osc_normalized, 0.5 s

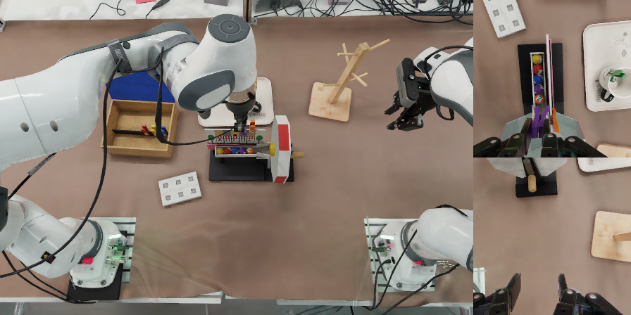R 328 -409 304, -5 22 -97, 99 -8 -7, 45. L 310 19 327, -2 -7 -100, 100 -5 -1, 14. Camera -43 27 1046, 32 1 -95, 0 -100 -1

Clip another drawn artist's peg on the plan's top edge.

[0.000, 0.000, 0.000, 0.000, 0.000, 0.000, -0.05, -0.001, -0.004, -0.002, 0.003, 0.007, -0.010, 1.00]
